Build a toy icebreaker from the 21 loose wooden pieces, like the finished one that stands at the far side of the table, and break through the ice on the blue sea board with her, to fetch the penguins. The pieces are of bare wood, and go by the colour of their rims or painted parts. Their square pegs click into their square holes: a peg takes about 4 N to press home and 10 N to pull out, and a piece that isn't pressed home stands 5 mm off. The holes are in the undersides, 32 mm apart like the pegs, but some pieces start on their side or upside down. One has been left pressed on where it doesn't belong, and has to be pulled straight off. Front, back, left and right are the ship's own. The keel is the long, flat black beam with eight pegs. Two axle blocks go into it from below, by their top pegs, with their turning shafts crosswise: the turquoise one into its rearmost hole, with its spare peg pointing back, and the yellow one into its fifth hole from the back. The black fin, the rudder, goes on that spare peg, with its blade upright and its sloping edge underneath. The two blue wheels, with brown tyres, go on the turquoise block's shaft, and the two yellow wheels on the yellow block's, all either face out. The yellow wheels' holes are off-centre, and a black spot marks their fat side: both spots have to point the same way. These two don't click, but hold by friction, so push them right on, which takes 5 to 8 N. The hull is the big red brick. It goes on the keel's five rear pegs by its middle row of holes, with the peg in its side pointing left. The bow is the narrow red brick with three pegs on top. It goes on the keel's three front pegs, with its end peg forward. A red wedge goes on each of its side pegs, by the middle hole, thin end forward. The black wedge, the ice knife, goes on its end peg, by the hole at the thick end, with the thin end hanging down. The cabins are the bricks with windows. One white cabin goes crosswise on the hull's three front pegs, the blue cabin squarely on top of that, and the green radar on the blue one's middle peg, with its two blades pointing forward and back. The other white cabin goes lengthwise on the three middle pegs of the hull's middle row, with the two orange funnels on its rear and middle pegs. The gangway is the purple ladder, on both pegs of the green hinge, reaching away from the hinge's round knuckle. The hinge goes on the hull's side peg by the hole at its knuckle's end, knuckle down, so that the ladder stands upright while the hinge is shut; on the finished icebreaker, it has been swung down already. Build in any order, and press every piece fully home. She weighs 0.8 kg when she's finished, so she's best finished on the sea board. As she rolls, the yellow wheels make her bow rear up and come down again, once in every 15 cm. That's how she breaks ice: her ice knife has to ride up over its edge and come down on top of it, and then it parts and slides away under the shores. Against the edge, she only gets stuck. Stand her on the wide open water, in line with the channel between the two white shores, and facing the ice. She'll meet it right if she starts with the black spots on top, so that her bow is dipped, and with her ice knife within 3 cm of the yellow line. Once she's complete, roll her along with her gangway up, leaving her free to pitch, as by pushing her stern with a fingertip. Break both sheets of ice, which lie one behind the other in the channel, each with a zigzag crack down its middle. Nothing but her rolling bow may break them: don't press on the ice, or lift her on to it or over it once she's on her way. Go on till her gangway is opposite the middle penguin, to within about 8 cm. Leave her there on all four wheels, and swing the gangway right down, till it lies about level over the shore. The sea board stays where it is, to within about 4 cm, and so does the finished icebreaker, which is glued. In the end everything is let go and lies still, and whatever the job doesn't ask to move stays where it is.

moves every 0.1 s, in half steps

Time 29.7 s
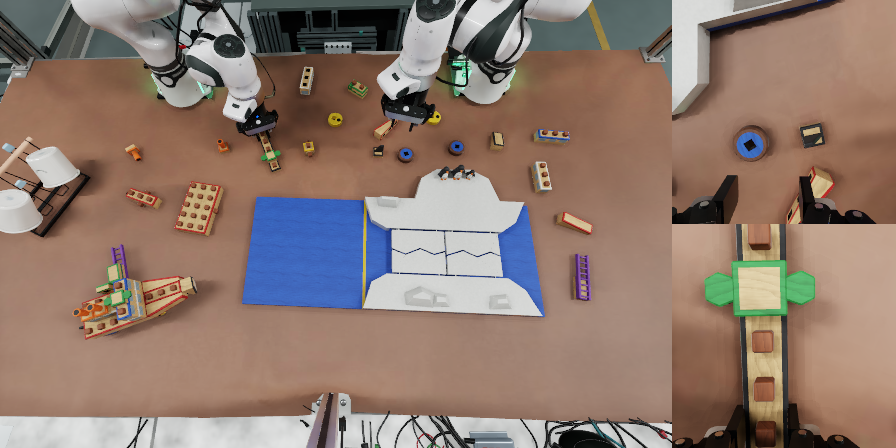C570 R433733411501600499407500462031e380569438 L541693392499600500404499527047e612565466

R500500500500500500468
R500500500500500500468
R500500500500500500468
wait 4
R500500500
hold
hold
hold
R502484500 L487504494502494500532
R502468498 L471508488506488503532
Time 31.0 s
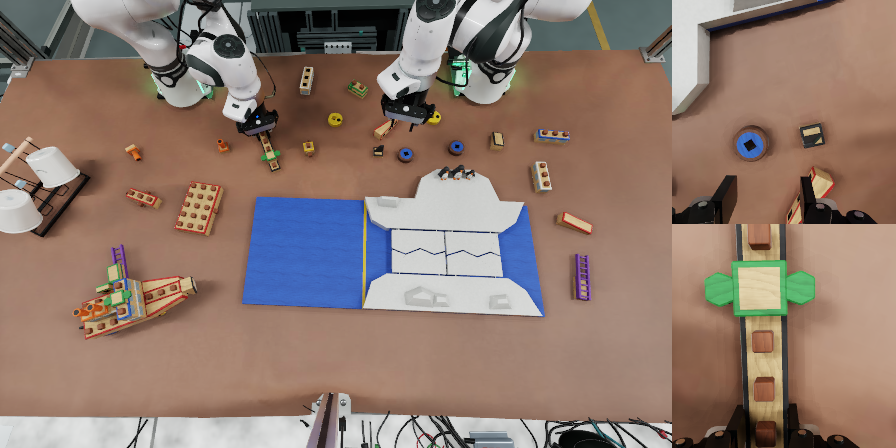C570 R433732411501600500407501463031e380569439 L541693392499600500404499527049e612565466

R515452480500490500490 L435520475511474508531
R526440457496480501490 L402534465519462511517
R553452418496466501490 L361554451528448514500
R581468392498458502490 L328572441536438517500
R592490385502456500490 L305584434542432520500
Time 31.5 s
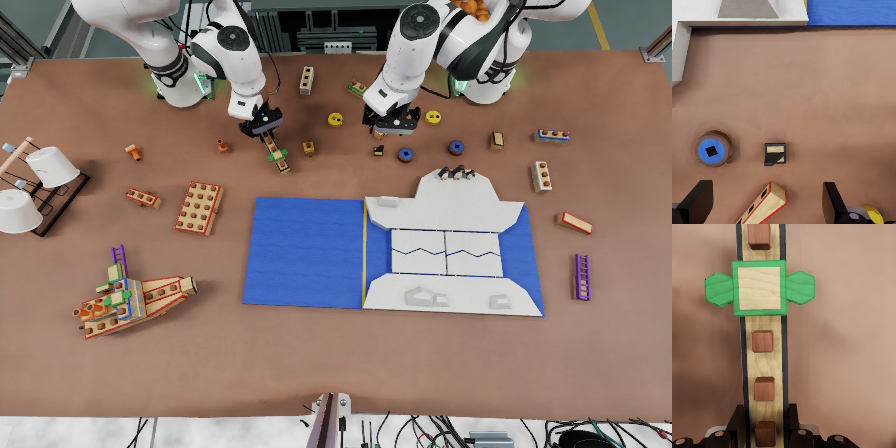C570 R440722402500600496414498449031e378568445 L526695386494600506400494502079e607567448

R593514389506458499490 L293590432546430520500
R573544419510468499490 L293592430548430518500
R555564447512478500490 L296590428548430516500
R536572472510486499490 L301584433547432510500
R524570487508492499490 L308580440548434506500
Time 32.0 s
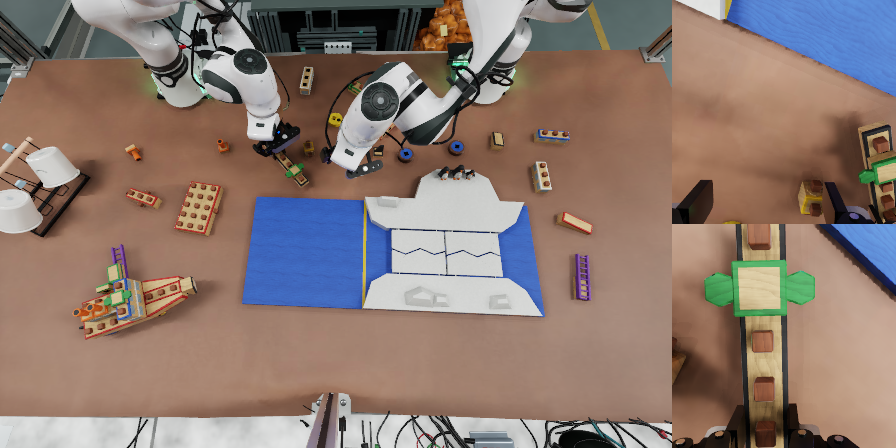C570 R448726390500600498423498436031e381573429 L495706373478594525409490460079e596583414

R521558493506496499490 L329568451546444504500
R519548492 L348558460542450504500
R519536492 L381546470534460504500
R519528492 L408536478528468504500
R517522492 L437526488520478503500
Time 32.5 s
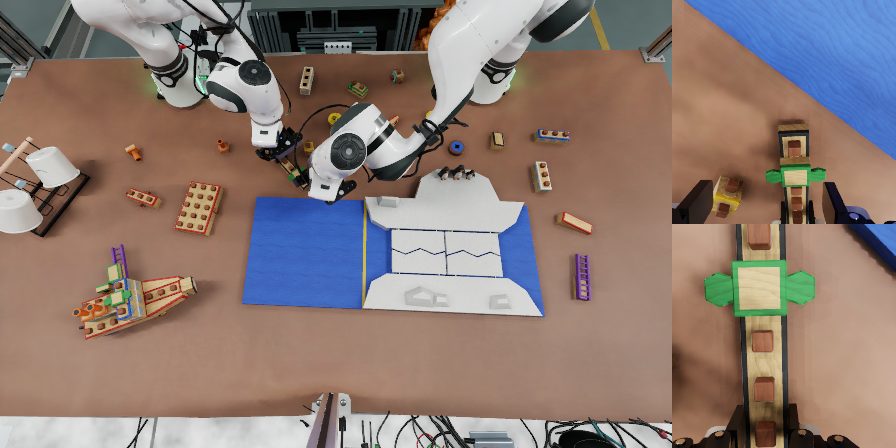C570 R449731390499600500424499434031e383576423 L475714366471589534421498439079e585600401

R517520490 L458520496516484502500
R515520490 L470516500512488502500
R515520490 L475516505512490502500
R513520494 L477516505510490501500
R510516497 L477518507510490503500
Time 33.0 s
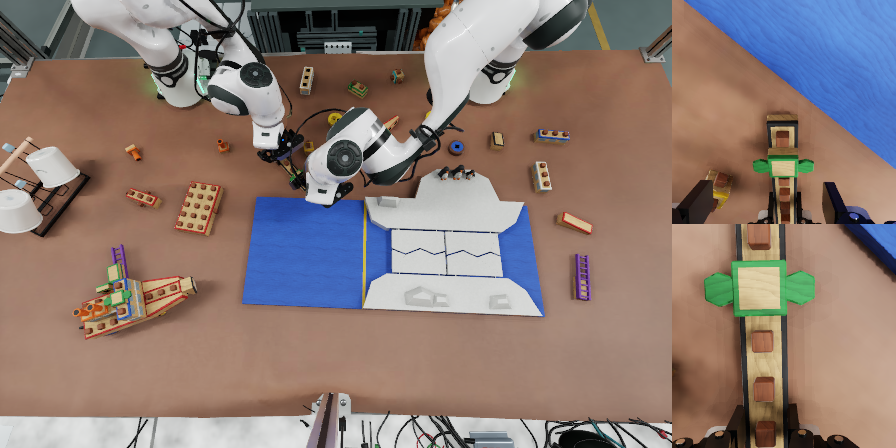C570 R450732389500600499424500435031e383577422 L473713366470588536422499437079e584603400

R506510499 L479518505508492503500
R500500500 L500500500500500500500
L500500500500500500500
L502494498
L504492501
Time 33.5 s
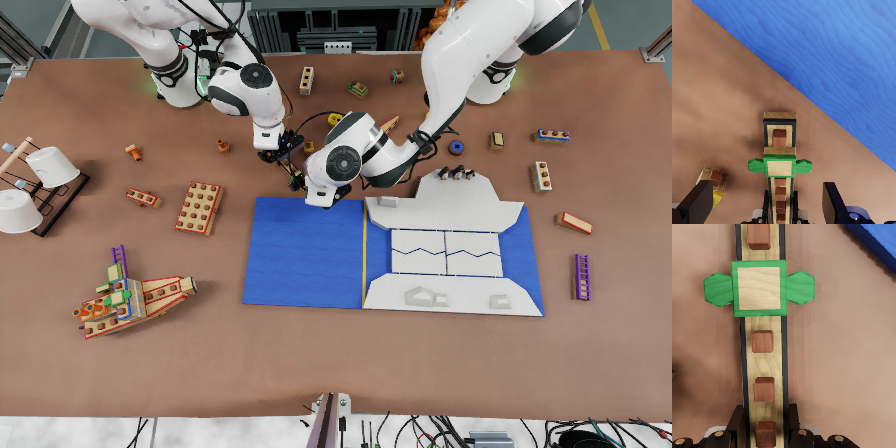C570 R450733389500600499424500435031e383577421 L471715366469587538424501435079e583605399

L504494501
L504494501
L497504506
L488516513
L479532519
L473542519500500502500
L474540513
L477538507
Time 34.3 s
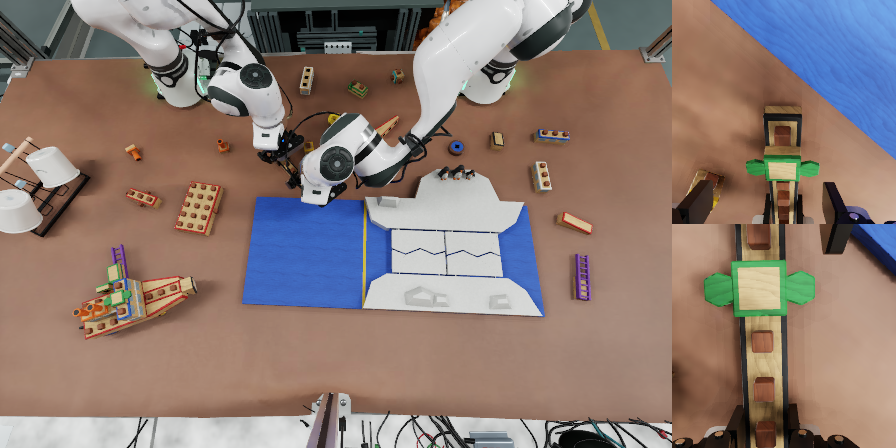C570 R450733389501600499424500435031e383577421 L468721371469587540423502436079e580608399

L481532504
L484526500
L486520500
L490514499
L490512499
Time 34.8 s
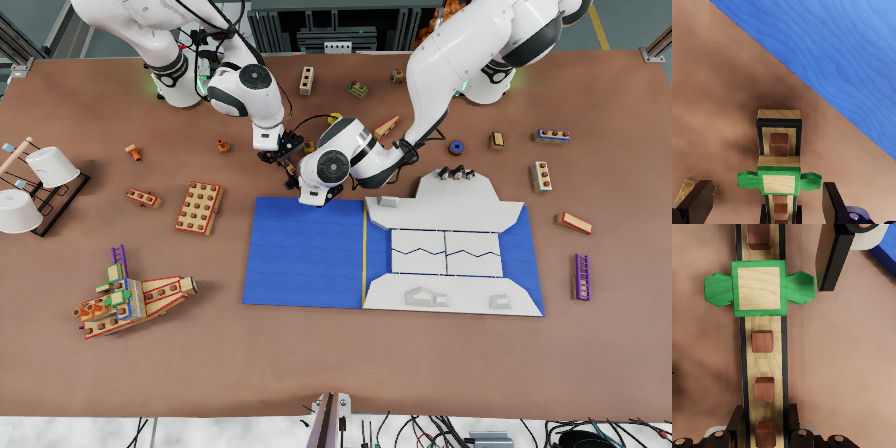C570 R450733389501600500424500435031e383577421 L466725372469586540423502436079e578611399

L492514497
L490516499
L490514497
L492510497
L495506493
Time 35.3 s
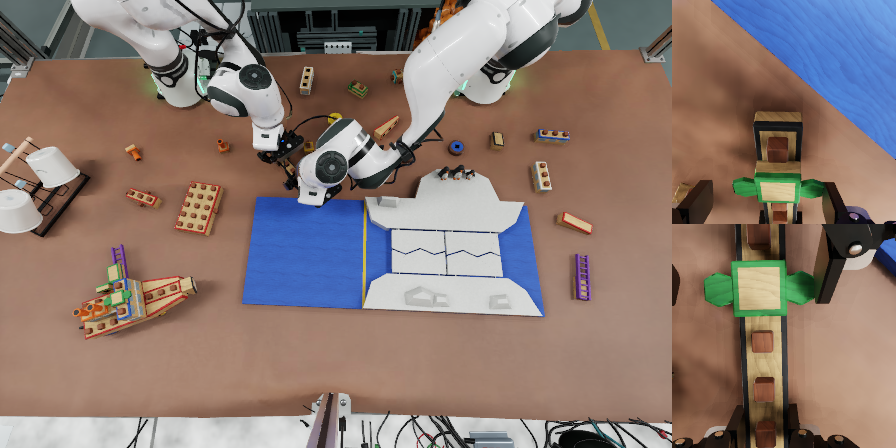C570 R450733389501600500424501435031e383577421 L465728373469586540423502436079e577613399

L497502492
L497500492
L497500492
L499500494
hold
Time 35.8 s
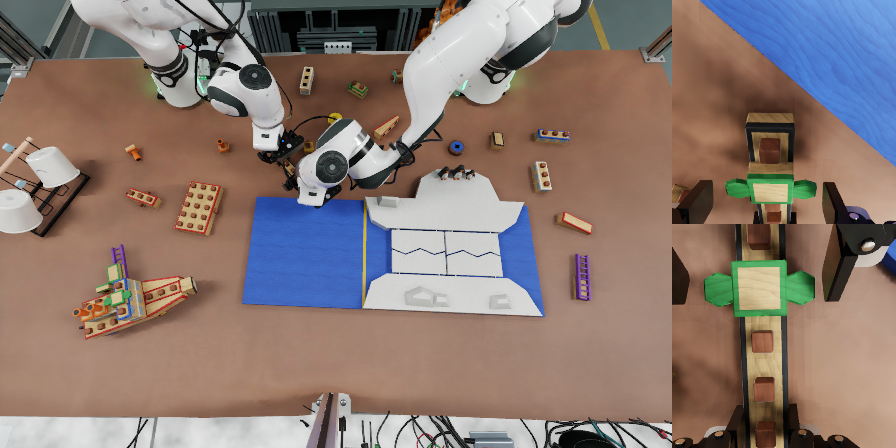C570 R450733389501600500424501435031e383577421 L465728373468586539424501435079e577613399

hold
L504502501
L504502501
L506502501
L506502501
L504500503
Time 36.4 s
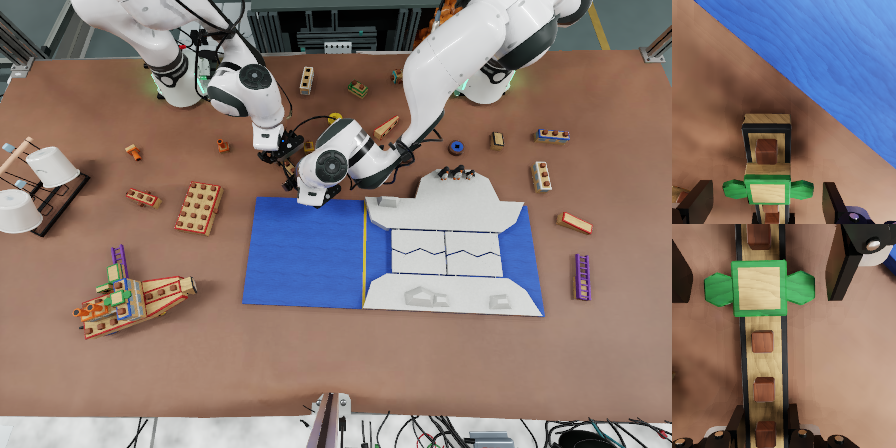C570 R450733389501600500424501435031e383577421 L464728372468587538424500435079e577613399

L504500503
L504500503
L504500503500500500460
L502498502500500500460
L502498500500500500460
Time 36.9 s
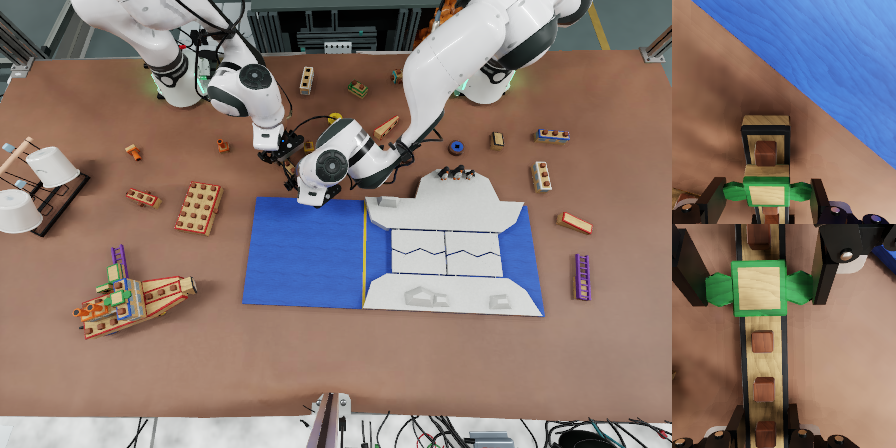C570 R450733389501600500424501435031e383577421 L464728372468587538424500435063e577613399

L504498503500500498460
L504498503500500498460
L504498503500500498460
L504498503
L504498503
L504498503
L504498503
L504498503
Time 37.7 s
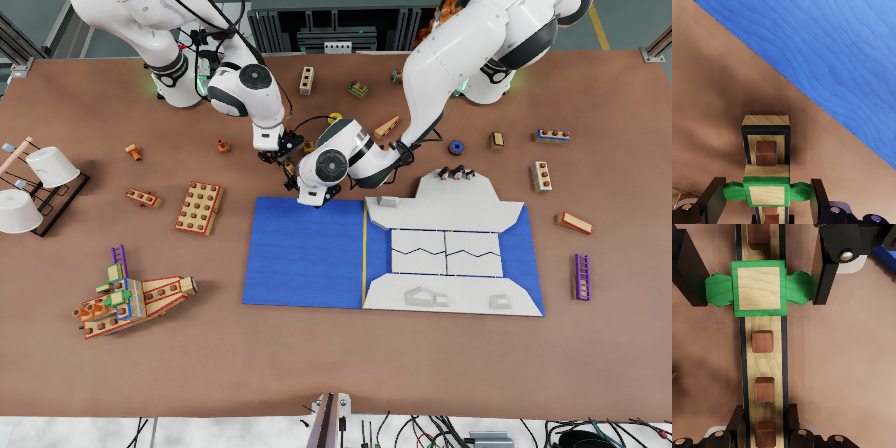C570 R450733389501600500424501435031e383577421 L464728372468587538424500435063e577613399

L504498503
R498510502 L504498503
R498518502 L504498503
R498526502 L504484503
R498534502 L504470503
R498534502 L504444503
R498534500 L502418500
R496534499 L500410500
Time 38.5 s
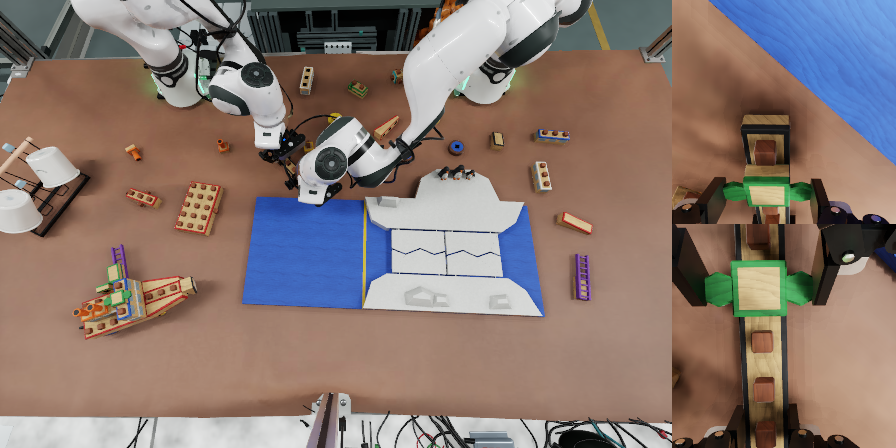C570 R452732389501600499425500434031e384577422 L466727373469588537424502435063e577612399

R492534499 L496406497
R500500500500500500490 L500500500500500500490
R500500500 L500500500
hold
R497500496 L497500496
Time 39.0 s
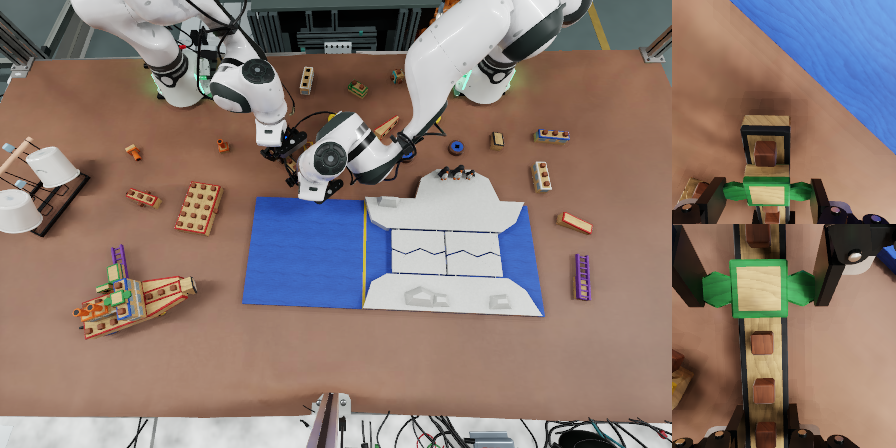C570 R453731390502600498425500434031e384576423 L467725373471588537424503435063e578609400

R495500493 L495498493
R495500493 L495498493
R495500491 L495498493
R495510491 L495506493
R495520491 L495512493
R495528491 L495512493
R495534491 L495512493
R495536493 L495506493
R495536493 L495496493
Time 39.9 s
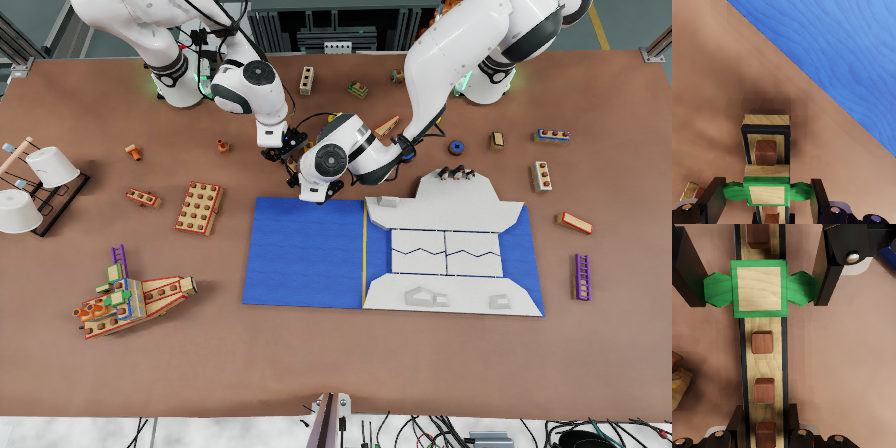C570 R453732390502600499425500434031e384577422 L467727373471588537424503435063e578610400

R493572493 L493444493
R493570493 L493440493
R493570495 L493440495
R500500500500500500490 L500500500500500500490
R500500500 L500500500
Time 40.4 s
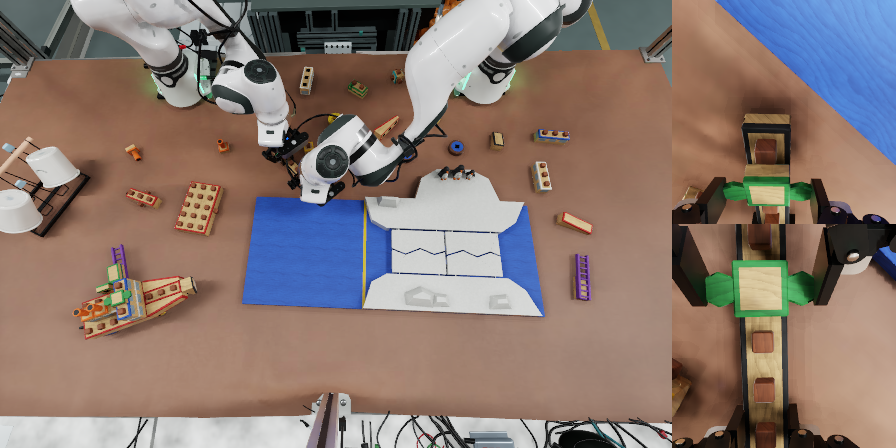C570 R454732389502600496425499433031e385577422 L468727372471588537425503434063e578610400

R500490500
R500490500
R498490500
R498492498
R500492498
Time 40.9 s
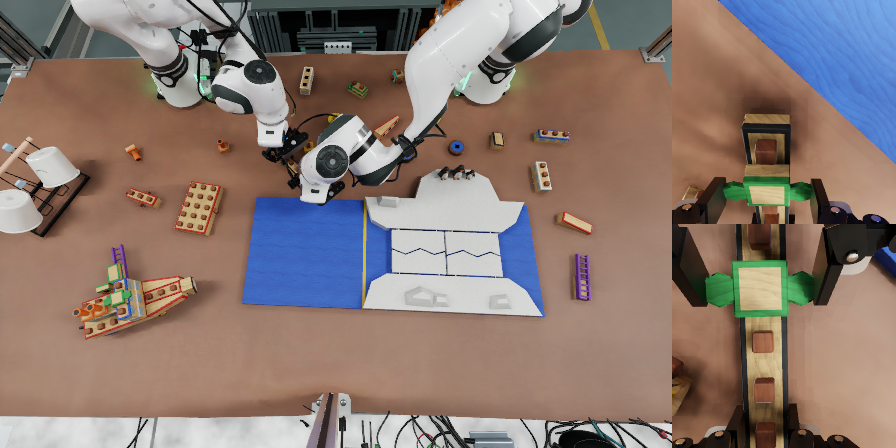C570 R454732389502600497425500434031e385577422 L468727373471588537425503434063e578610400

R500492498
R496496501504500503490 L500504500499500506490
R491502505507500505490 L500508500501500510490
R489506507507500505490 L498506498501500510490
R487510504507500507490 L499502496499498508490
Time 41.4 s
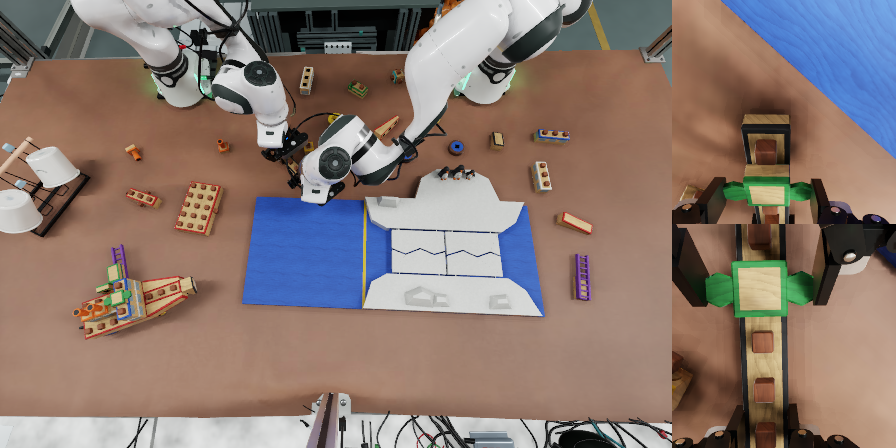C570 R453732390501600499425500434031e384577422 L467727373469587538424502435063e578610400

R487514506505500507490 L499496492497498506490
R487516508505500507490 L497490490497498506490
R485518510505500507490 L495486489497500506490
R484520512507500507490 L494482487497500506490
R484520512505500507490 L492480487497498508490
